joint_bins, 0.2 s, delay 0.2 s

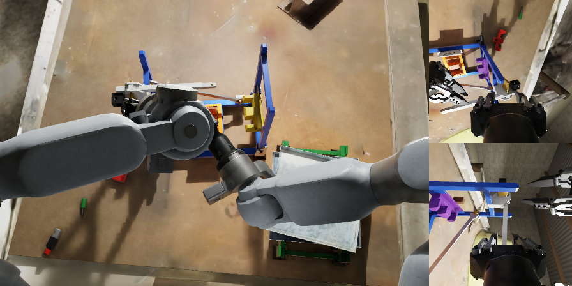R joints -146 -81 75 108 42 -39 57, 547 154 301, 79 61 -4, 2 4 100, 31. L joints -65 -49 95 -115 9 -17 85, 495 242 356, 44 37 -82, -15 93 34, 48. Camera 156 56 1149, 32 3 -95, 8 -100 0

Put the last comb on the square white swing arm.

128 128 128 128 128 128 127 77 119 151 130 115 136 122 124 135
